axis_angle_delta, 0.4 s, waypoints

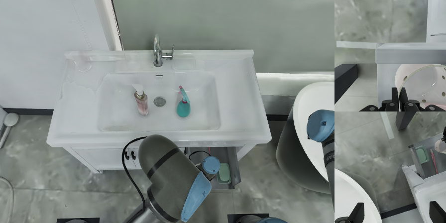R 291 -547 237, -1 0 -100, 35 94 0, 87. L 267 -207 -289, -1 0 -100, 100 0 -1, 6. Camera 36 0 972, 46 -2 -89, -2 -100 1

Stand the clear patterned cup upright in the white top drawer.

right position: 0.0 0.0 0.0; gripper: 8.8
left position: 0.0 -0.1 -0.7; rotation: -0.91 -0.26 0.33 0.1; gripper: 0.2
